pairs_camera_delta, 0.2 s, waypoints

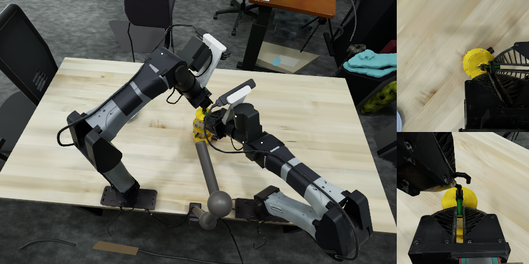R 38 -60 787, -56 -39 73, 79 -52 33, 8. L 20 -103 742, 36 21 91, 60 70 -39, 6. Camera 846, 2 -50 -87

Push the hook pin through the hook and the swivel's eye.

R: position x=-2 y=+2 z=+1 rotation rx=-0.2 ry=-0.2 rz=-0.6 grip=-4 | L: position x=-3 y=+1 z=+2 rotation rx=-0.2 ry=-0.8 rz=-0.3 grip=-4
